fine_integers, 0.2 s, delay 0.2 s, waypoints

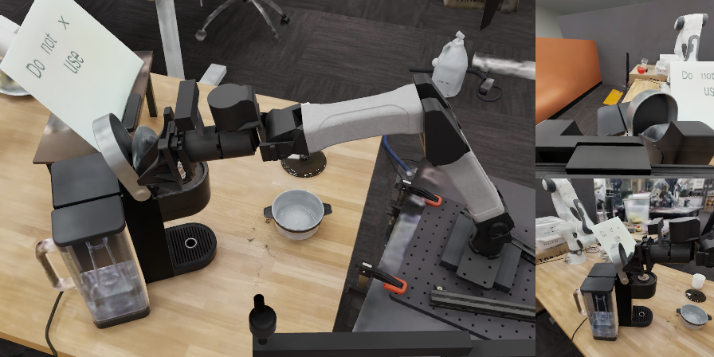R 568 331 375, 86 49 -17, 49 -87 0, 49. Camera 79 785 1050, 33 -59 -74, -87 -48 0
56820,33056,37503,-21066,-5498,-17753,4922

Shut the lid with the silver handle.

58688,33555,36552,-21641,-5378,-17563,4980
